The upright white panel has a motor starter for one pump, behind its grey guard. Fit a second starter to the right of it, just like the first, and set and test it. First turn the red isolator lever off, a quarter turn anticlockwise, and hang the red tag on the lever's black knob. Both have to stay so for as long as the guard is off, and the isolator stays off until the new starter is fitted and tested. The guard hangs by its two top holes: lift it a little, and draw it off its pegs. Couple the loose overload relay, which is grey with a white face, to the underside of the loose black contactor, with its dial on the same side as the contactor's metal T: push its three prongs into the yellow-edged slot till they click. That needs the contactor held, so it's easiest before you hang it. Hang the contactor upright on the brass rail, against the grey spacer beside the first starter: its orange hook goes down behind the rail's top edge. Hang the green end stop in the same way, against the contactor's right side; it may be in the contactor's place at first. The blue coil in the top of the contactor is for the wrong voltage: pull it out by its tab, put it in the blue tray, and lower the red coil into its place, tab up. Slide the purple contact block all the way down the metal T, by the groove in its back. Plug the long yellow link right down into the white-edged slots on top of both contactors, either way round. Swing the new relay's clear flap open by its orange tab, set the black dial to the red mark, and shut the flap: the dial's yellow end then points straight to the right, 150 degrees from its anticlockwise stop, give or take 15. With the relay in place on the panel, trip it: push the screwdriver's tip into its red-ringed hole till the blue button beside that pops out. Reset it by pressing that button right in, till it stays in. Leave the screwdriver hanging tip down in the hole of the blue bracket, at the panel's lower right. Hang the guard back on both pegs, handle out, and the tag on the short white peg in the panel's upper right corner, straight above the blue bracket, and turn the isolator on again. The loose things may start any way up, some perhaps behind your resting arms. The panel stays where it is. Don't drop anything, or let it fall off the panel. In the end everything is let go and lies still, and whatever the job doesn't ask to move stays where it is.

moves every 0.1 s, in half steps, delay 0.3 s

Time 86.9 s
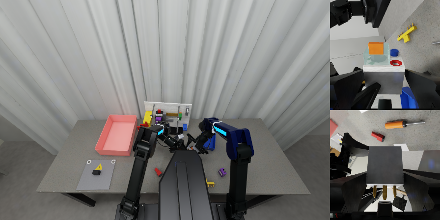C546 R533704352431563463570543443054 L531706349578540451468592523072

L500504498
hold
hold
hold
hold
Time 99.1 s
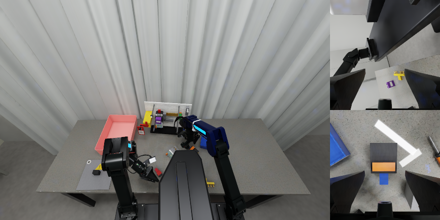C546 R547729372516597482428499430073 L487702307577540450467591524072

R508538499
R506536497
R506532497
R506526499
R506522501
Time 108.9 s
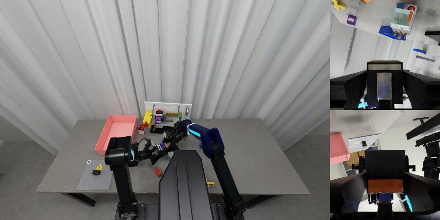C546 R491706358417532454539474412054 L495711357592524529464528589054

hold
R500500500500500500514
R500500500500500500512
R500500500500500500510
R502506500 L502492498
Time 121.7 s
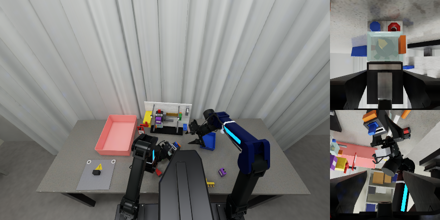C546 R532683363426567497514512402065 L515731371574539555440500580054

L509470507509504491490
L509472507509504491490
L510474505507504493490
L510476505509504495490
L510480505509504495490
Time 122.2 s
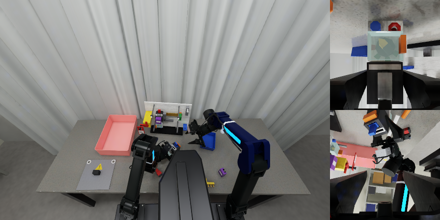C546 R532683363426567497514512402065 L515731371574539555439502580054

L508484505506502497490
L504490502
hold
hold
hold
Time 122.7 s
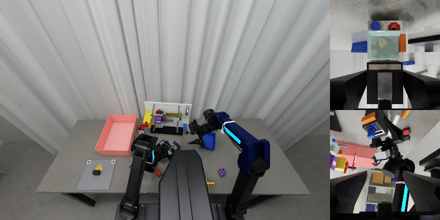C546 R532683363426567497514512402065 L516728372575535556440500580054

L500478502
L498458504500496500490
L494430516498482502490
L489418525494468503490
L484418539491458505490
L479426544491454505490
L477442552489452505490
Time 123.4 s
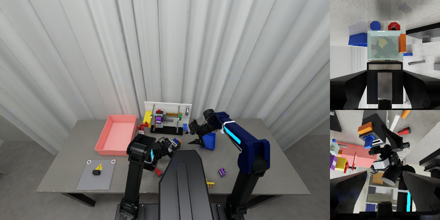C546 R532683363426567497514512402065 L516715374571535562434500575054

L474448558492452503490
L475458564494452501490
L475464568498452500490
L474474574500452500490
L476482580502452500490
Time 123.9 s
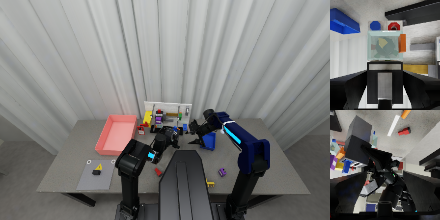C546 R532683363426567497514512402065 L513699386547539579413501550054

L476496580502454500490
L474504574502458498490
L479506550502470500490
L484504543502480500490
L490500541502488500490
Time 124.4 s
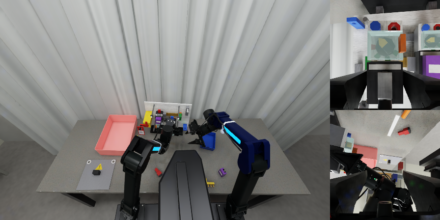C546 R532683363426567497514512402065 L509696404518538591402502519054

L492500541502490500490
L489500529502490502490
L490502523500492502490
L490500523500494502490
L489498525502494502490
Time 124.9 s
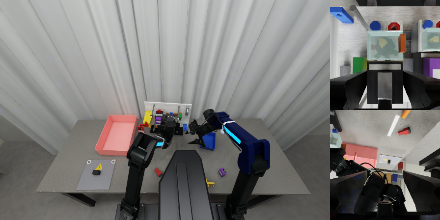C546 R532683363426567497514512402065 L509696411514537592401503515054

L490500523502494502490
L492500521500494502490
L492500521500494502490
L490500521502494502490
L488502515502494502490
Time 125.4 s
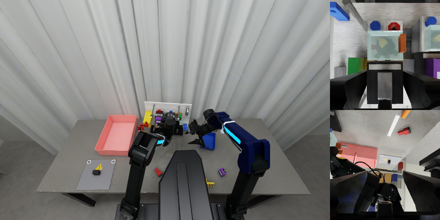C546 R532683363426567497514512402065 L509696415514537592401503514054

L491500509
L493498507
L491496507
L491498507
L491498505
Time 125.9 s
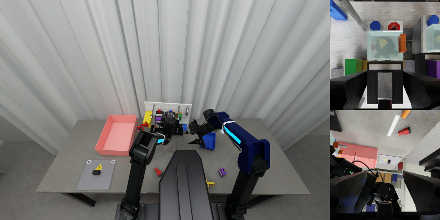C546 R532683363426567497514512402065 L509696417514537592401503514054

L491500505
L494500503
L496500502
hold
hold
hold
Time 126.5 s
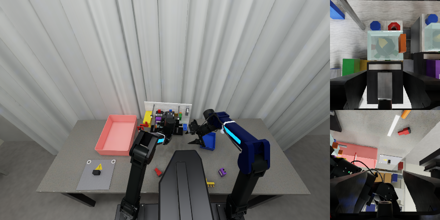C546 R532683363426567497514512402065 L508696417512537592401502512054

hold
hold
L498498500500500502490
L496500500500498504490
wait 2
L502500504
L501500506
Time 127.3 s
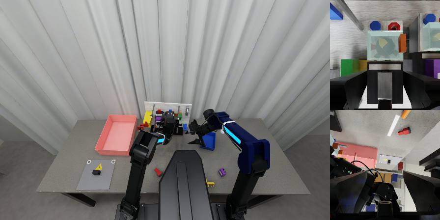C546 R532683363426567497514512402065 L508697418510537592401501510054

L501502508
L499504510
L499508508
L500512504
L502516502
